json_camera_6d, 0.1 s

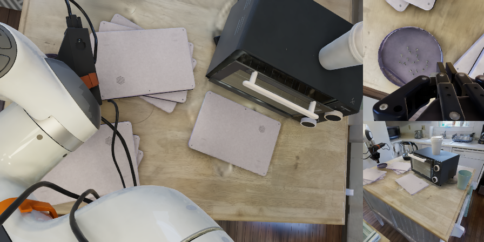R -287 -64 610, -23 2 97, 20 98 3, 8. Camera 735, 26 -8 -96
{"arm": {"position": [-0.287, -0.064, 0.610], "rotation": [0.951, -0.206, 0.232, 0.204, 0.978, 0.031], "gripper": 0.008}}

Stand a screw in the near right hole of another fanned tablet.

{"arm": {"position": [-0.298, -0.075, 0.613], "rotation": [0.948, -0.197, 0.250, 0.204, 0.979, -0.005], "gripper": 0.008}}
